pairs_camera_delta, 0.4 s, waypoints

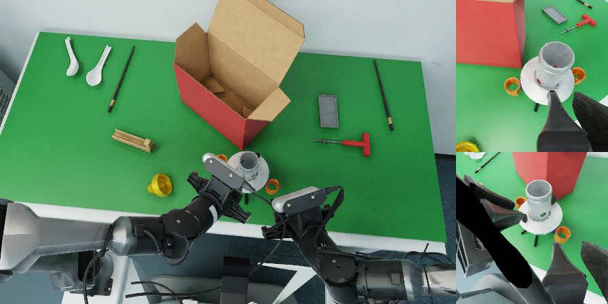R 115 107 712, -29 -40 87, 94 -29 18, 29. L 14 70 738, 44 -27 85, 79 57 -23, 22. Camera 861, 0 -38 -93

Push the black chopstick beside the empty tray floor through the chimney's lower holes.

R: position x=+10 y=-5 z=+2 rotation rx=+1.9 ry=+2.4 rz=+0.5 grip=+1 | L: position x=-21 y=+6 z=-38 rotation rx=-0.5 ry=-1.7 rz=-0.3 grip=-1
